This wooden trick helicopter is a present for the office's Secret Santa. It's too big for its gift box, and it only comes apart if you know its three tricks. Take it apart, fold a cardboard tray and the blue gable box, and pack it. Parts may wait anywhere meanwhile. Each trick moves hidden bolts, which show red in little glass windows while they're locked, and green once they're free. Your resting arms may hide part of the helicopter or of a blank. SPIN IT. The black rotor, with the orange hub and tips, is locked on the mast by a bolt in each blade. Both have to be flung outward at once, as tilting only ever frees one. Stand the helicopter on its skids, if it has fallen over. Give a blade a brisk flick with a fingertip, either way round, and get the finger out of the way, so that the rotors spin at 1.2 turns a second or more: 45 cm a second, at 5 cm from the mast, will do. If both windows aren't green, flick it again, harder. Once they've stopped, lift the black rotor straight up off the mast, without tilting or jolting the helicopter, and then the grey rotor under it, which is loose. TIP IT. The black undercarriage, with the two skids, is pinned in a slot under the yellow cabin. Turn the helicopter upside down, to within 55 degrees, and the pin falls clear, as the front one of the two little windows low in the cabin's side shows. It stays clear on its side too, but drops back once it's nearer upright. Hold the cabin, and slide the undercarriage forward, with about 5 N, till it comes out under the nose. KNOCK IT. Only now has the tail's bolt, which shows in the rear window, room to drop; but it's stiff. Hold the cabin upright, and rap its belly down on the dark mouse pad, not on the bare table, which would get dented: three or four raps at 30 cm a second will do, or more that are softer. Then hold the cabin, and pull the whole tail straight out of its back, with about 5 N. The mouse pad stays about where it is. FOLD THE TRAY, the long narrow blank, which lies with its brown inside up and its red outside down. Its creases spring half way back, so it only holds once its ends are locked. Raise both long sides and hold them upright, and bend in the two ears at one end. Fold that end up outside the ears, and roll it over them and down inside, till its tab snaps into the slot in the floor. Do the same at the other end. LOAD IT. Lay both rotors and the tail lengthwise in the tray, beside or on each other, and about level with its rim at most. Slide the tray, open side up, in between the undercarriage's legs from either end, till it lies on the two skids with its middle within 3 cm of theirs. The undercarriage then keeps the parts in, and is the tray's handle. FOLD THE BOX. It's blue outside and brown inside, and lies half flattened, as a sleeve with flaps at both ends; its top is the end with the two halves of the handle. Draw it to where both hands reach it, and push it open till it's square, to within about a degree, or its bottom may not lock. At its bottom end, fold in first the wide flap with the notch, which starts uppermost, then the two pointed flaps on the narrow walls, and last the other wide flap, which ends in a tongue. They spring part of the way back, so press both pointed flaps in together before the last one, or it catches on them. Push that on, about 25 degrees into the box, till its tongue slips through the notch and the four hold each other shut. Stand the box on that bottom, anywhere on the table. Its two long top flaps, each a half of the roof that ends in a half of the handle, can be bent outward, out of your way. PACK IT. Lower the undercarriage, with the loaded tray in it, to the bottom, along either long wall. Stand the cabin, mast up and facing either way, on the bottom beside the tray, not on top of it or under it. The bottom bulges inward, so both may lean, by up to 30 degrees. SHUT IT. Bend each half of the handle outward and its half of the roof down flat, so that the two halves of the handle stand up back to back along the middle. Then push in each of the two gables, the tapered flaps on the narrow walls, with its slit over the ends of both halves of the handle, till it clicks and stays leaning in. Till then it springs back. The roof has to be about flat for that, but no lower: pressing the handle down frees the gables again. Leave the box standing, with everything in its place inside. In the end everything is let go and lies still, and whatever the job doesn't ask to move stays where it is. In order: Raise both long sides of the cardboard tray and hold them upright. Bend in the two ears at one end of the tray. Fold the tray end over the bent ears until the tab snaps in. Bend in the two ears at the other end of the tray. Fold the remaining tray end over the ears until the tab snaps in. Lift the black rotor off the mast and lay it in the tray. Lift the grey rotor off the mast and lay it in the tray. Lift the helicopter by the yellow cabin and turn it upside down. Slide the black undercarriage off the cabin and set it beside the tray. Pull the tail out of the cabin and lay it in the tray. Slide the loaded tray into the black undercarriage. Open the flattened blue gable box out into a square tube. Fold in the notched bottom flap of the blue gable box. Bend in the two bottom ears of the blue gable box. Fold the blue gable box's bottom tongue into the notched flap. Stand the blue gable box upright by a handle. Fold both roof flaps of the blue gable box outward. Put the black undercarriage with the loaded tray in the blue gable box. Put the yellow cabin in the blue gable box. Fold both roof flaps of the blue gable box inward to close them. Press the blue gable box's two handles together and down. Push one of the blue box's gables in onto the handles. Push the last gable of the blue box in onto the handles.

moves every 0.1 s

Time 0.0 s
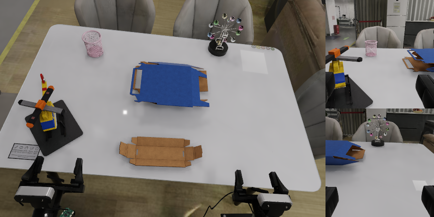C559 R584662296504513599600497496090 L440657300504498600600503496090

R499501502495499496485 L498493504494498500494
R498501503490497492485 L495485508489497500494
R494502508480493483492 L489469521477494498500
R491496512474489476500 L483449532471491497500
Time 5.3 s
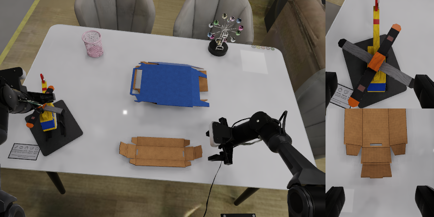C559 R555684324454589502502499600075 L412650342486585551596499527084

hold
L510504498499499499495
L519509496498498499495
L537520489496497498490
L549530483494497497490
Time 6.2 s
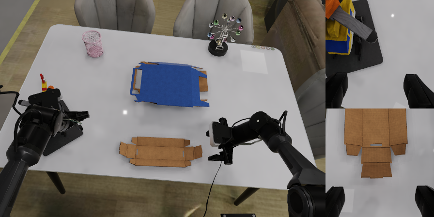C559 R555684324453589502502499600075 L437662331487589544594497534060

L515516489499498502490
L505511494499499502490
L500507498499500502490
L498507499498501502490
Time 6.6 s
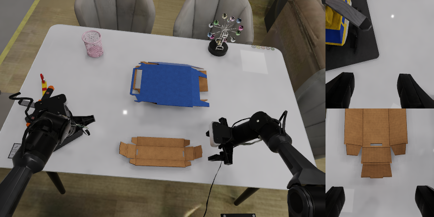C559 R555684324454589502502499600075 L440663329486588545593496536045

L498507499498501503490
L498507498498501503490
L498507498497501503490
L498508498497502503490
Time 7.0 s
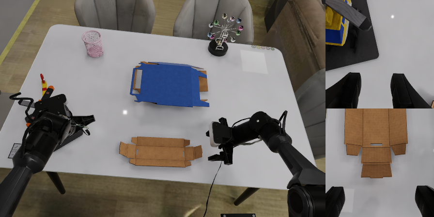C559 R555684324454589502502499600075 L440663329486588545593496536032

L498508498497502503490
L498508498497502503490
L498508498497502503490
L498507498497502503490
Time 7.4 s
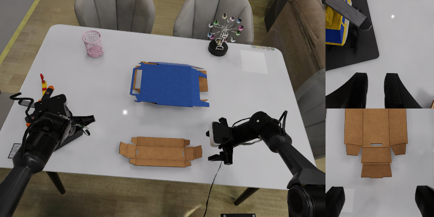C559 R555684324454589502502499600075 L440663329486588545593496536017

L498507499498501502491
L499505499498501502493
L499505499498501502495
L499505500498501502495
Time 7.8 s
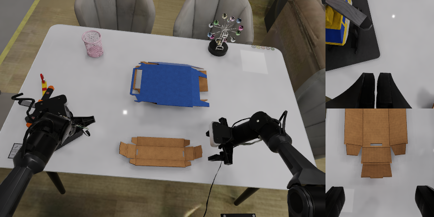C559 R555684324454589502502499600075 L439664329485588544593497536001

L499505500
L499505499
L499505499
L499505499
L499505499
L499505500
L499504500
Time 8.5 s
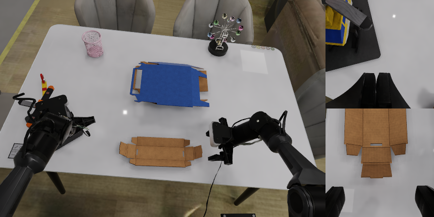C559 R555684324454589502502499600075 L439664329485588544594498535000

L499504499
L499503499
L467504504
L434506510
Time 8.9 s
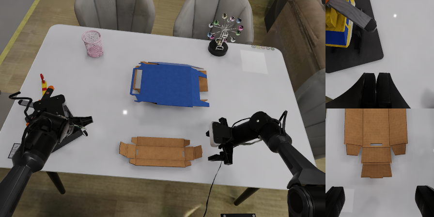C559 R555684324454589502502499600075 L434665329484589543593499535000

L387504519
L409501517
L385496523502502501500
L384481525503502500500
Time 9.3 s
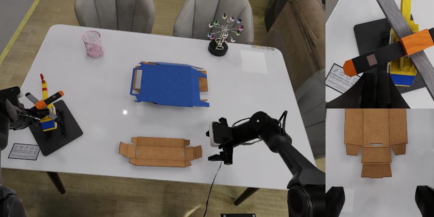C559 R555684324454589502502499600075 L398667336483590540594502535000

L374467525504501500500
L418463515504502499500
L458464508504501498500
L500472505504502498500
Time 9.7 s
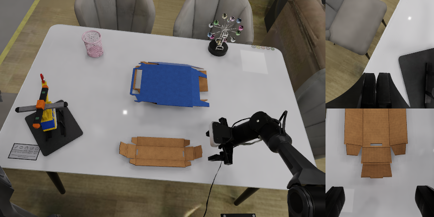C559 R555684324454589502502499600075 L369661342483590539594503535000

L521477504505501498500
L543479504506502499500
L560476503508502499500
L570474503509501500500
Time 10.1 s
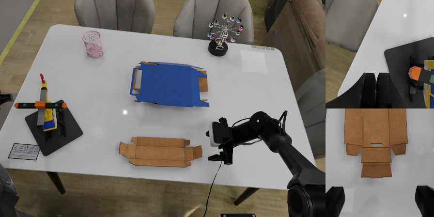C559 R555684324454589502502499600075 L382659341486591540595501531000

L572473503510501500500
L571475503509500500500
L571477503509500500500
L570479502508500500500
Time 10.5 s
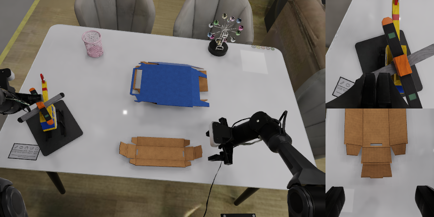C559 R555684324454589502502499600075 L405654341486589544596501528000

L569480502508500499500
L560482501508500499500
L552484501507500499500
L537487500506499499500
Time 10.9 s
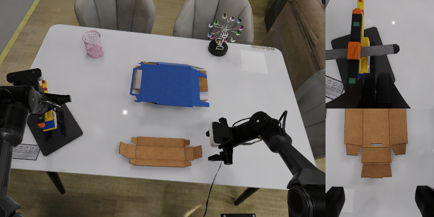C559 R555684324454589502502499600075 L423650341486587548596501526000

L526489500505499499500
L513491499503498499500
L506493498503498499500
L502494498502499498500
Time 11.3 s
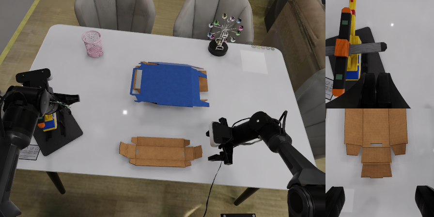C559 R555684324454589502502499600075 L429649341485585550596501527000

L501493499
L501494499
L502494499
L502494499
L501494499
L501494499
L501494499
L502494499
L502494499
L501494499
L501494499
L501493499
L502493499
L502494499
L502494499
L501493499502499499500
L501493499502499499500
L501494499502499498500
L501493500503499499500
L501493500503499499500
L501493500503499499500
L501493500503499499500
L510497501502505501540
L519502502501510504540
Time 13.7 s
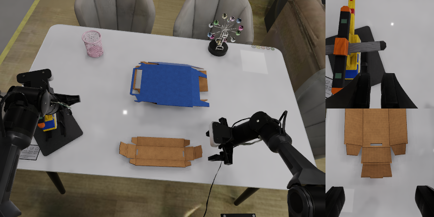C559 R555684324454589502502499600075 L430649340485586549596501527010

L537510502499521510540
L551516503499530515540
L560520500499536518540
L563522498499539519530
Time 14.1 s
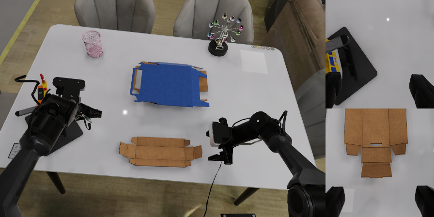C559 R555684324454589502502499600075 L447656339489586550598517492080

L564522493500540520514
L564523490501541520500
L562523485502541519500
L561522481503541518500
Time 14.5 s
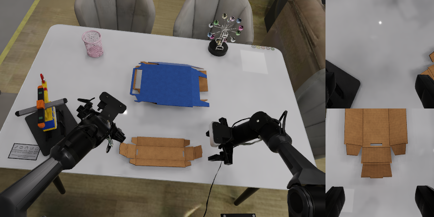C559 R555684324454589502502499600075 L468665333496584554578537449089

L560521475503541518500
L559520471504541517500
L555520467504541517500
L551520464505541516500
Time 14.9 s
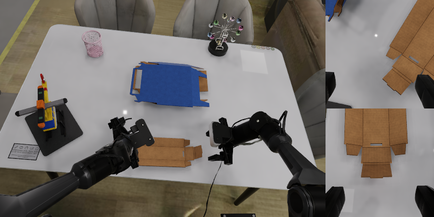C559 R555684324454589502502499600075 L487672322508582557538550422089

L542517466505535513500
L534514469504530511500
L522510478503521508500
L514507484503515507500
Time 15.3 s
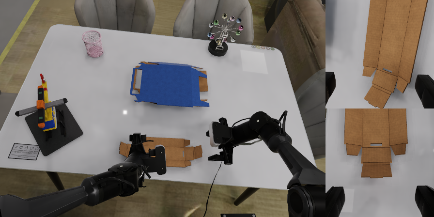C559 R555684324454589502502499600075 L497677312518581556506556417089

L506504492502508504500
L501501497501503503500
L498500500
L497500501
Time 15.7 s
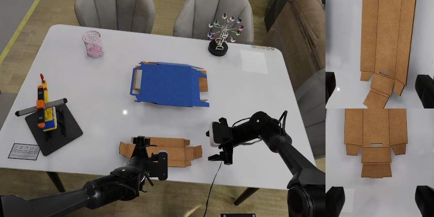C559 R555684324454589502502499600075 L499678310520581555500557418089

L497499501
L497499501
L497499501
L497499501
L497499501
L497499501
L497499501
L498499501
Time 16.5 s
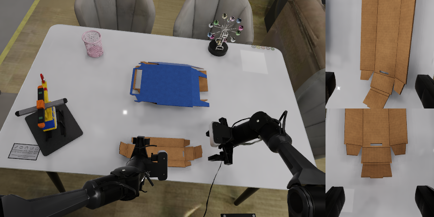C559 R555684324454589502502499600075 L498678310519581555500557418089

hold
hold
hold
R496506498 L500504502
R492513497 L500509504
